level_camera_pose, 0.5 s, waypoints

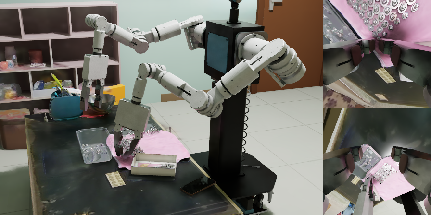R -377 692 1901, -16 98 -11, 51 17 84, 101. L -194 874 1692, -26 96 -6, 91 22 -34, 24. Camera 887, 0 34 94, 100 0 0
R406673725484598489551517584101 L452718673474596494591522466024

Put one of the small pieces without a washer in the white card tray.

R406673725484598489551518584101 L452718673474596494591522466030
